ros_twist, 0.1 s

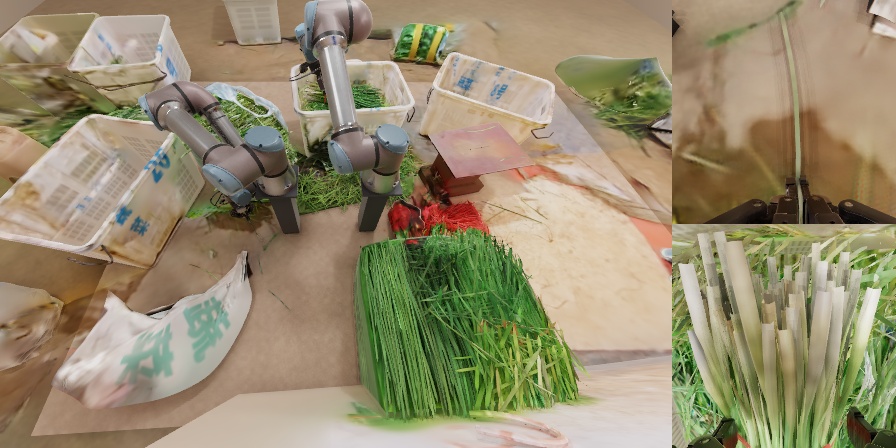R 745 2 333, 1 -35 -94, 100 3 0, 88. L 47 454 41, -12 -7 -99, -49 87 0, 4. Camera -593 19 1147, 47 -4 -88, -4 -100 3

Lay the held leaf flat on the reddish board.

right_twist: {linear: {x: -0.022, y: 0.071, z: 0.217}, angular: {x: 0.07, y: 0.01, z: -0.02}}
right_gripper: {position: 0.088}
left_twist: {linear: {x: -0.198, y: 0.134, z: 0.169}, angular: {x: 0.00, y: 0.00, z: 0.00}}
left_gripper: {position: 0.000}
